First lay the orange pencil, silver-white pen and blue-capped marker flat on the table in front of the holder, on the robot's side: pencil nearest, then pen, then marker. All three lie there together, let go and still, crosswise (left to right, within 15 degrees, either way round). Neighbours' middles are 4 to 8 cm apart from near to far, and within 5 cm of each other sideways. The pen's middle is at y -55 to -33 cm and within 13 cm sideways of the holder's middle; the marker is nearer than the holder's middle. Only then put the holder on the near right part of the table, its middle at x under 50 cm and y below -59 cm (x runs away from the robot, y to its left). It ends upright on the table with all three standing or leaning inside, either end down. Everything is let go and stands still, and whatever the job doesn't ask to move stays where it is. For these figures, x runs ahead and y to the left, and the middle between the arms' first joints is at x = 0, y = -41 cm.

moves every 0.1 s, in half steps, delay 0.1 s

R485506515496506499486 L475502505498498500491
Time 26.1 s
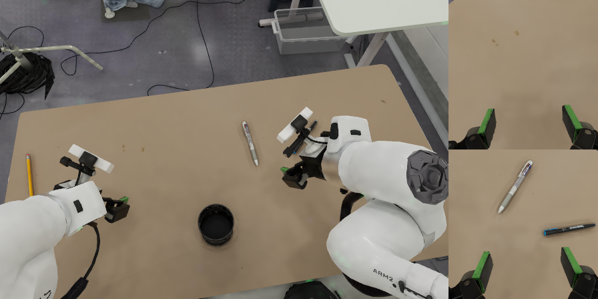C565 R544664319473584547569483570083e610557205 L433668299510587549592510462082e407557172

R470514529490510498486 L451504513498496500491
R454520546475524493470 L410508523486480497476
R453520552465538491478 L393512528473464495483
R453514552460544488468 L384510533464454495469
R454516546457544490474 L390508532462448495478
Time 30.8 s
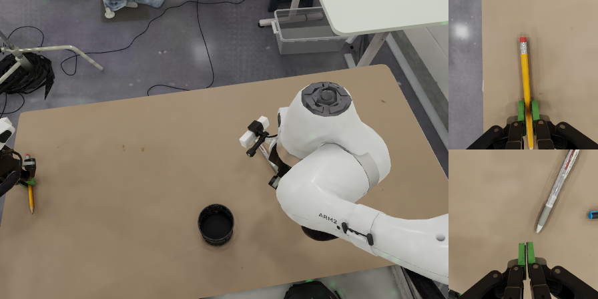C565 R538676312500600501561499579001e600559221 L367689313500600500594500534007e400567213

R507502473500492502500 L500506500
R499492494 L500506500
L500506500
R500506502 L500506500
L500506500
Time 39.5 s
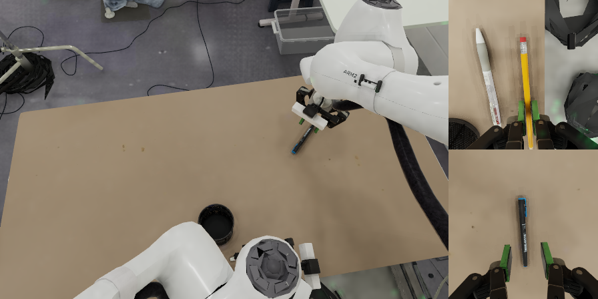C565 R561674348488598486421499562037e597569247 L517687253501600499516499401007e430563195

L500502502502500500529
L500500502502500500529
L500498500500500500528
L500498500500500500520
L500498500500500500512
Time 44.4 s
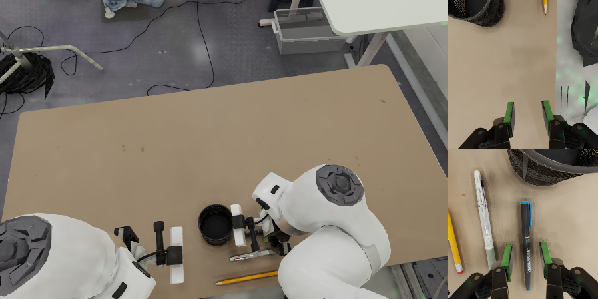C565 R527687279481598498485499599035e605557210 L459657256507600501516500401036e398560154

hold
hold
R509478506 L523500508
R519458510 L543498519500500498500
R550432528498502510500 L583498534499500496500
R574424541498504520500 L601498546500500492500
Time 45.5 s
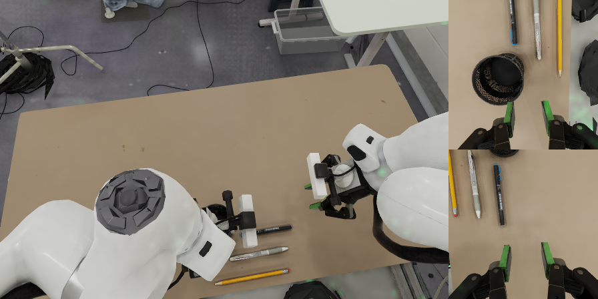C565 R554664296452588499493498600042e624559196 L492659270514599502515499401036e413557177

R597444559498508542517 L530514516
R597446559496506540528 L509510508
R600448564497506538523 L501500504
R596454563499504528520 L498496500
R590456560501502518512 L498496500
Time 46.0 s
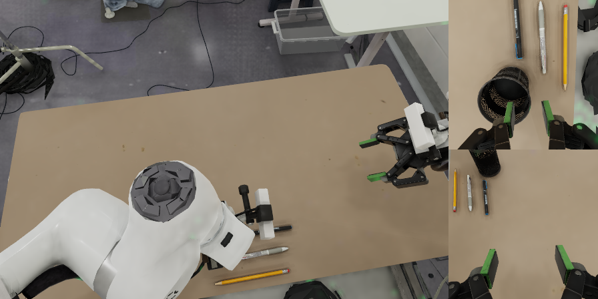C565 R581650311424565502502499600075e630559199 L498661272514599502515499401036e417558183

R574464549500500508500
R565470543
R543482529
R532486523
R512494510
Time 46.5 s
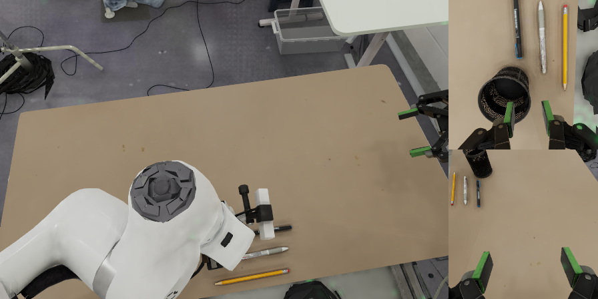C565 R598642322421561503503499600083e627558210 L498661272514599502515500401036e417558183

R503498505
hold
hold
hold
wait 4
L502516500
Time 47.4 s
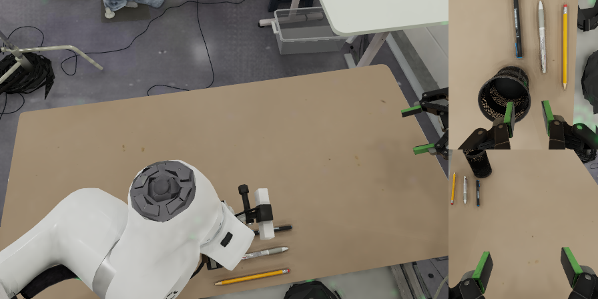C565 R599642323420560503503499600083e627558212 L497661272514599502515500401036e417558183

L504532501
L508544502
L507544503
L504530503
L502522502
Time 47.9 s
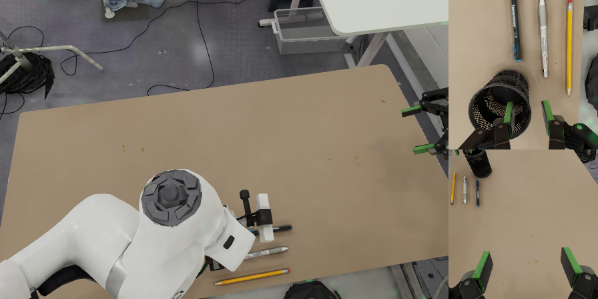C565 R599642323420560503503499600083e627558212 L498669272514599501515499401036e419558186

L502512500502500498464
L502510500502500498464
L502506500500500498466
L500502500500500500475
L502500502500500500484
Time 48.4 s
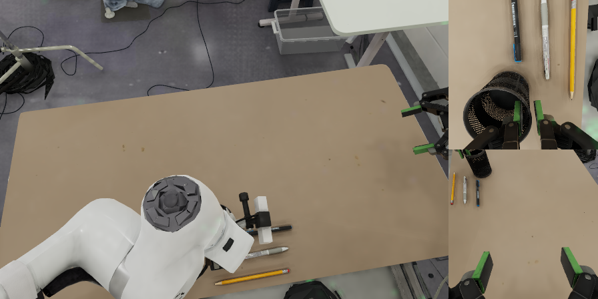C565 R599642323420560503503499600083e627558212 L498671272514599502516500401011e419559187

L500500502500500500493
L502502500500500500494
L502502500500500500495
L511480506500500500495
L520458512
L555444531
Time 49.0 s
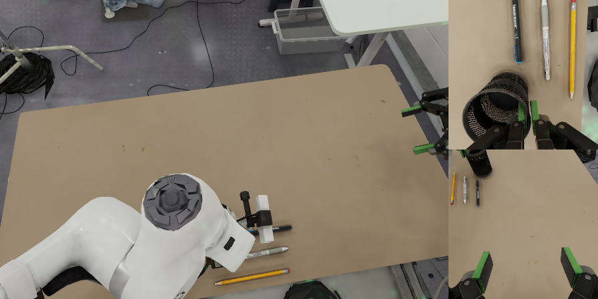C565 R599642323420560503503499600083e627558212 L499669273514599502515500401006e420559188

L585448547
L612468564
L615480569
L615490569
L618496565
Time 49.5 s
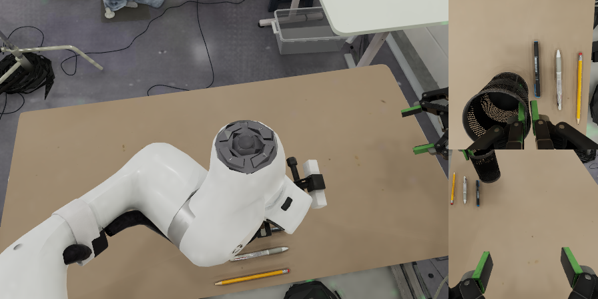C565 R599642323420560503503499600083e627558212 L523659287515599502515500401006e431566202

L614510565
L608520565
L587530553
L571536542
L542536524
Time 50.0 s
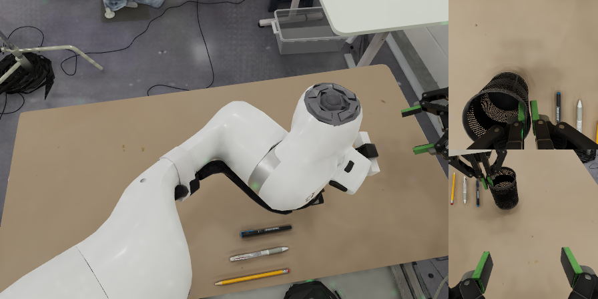C565 R599642323420560503503499600083e627558212 L549664301514599502516500401006e449585220

L522534512
L506522503
L504514503
L504508501500500500529
L504504501500500500529
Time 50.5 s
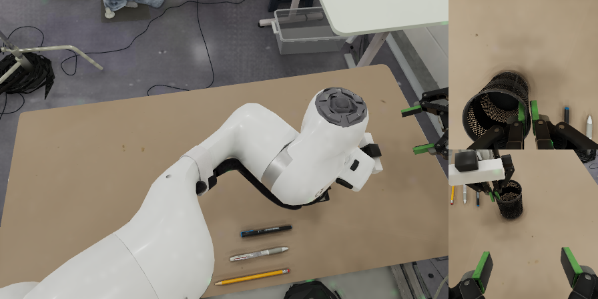C565 R599642323420560503503499600083e627558212 L553670304514599502516499401006e454592224

L504500501500500498528
L502500498500500500518
L502504498500500500510
L502504498
hold
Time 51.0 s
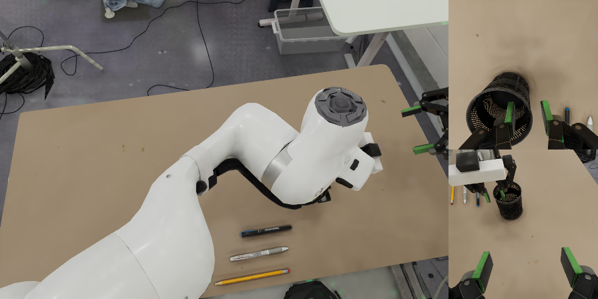C565 R599642323420560503503499600083e627558212 L553670304514599502516499401034e454592224

hold
hold
hold
hold
L498474498500500502500
L499450496499500504500
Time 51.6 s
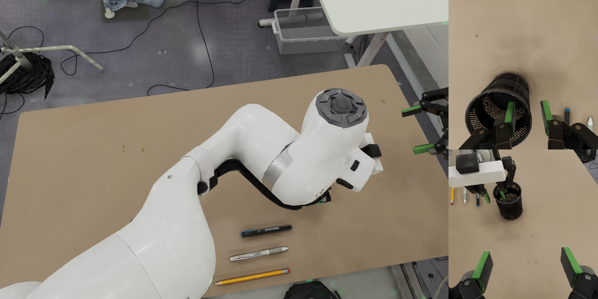C565 R599642323420560503503499600083e627558212 L553670304514599502516500401034e454592223

L478430465497500518500
L461432439497500528500
L452492420496500532500
L450546419496500532500
L455582436498500522500
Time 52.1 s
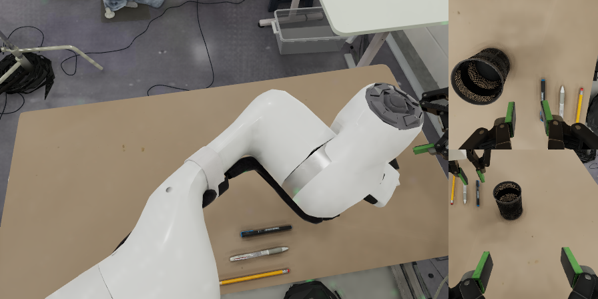C565 R599642323420560503503499600083e627558212 L546660291495600498516499401034e455588218

L470566456500500510500
L479538473
L485532485
L497518495
L498504498
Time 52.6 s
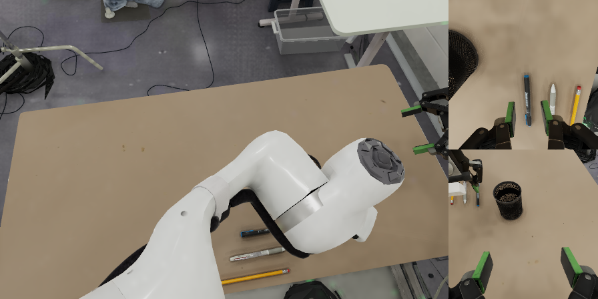C565 R599642323420560503503499600083e627558212 L540674282487599497516500401034e453583215

L498496500
hold
hold
hold
hold
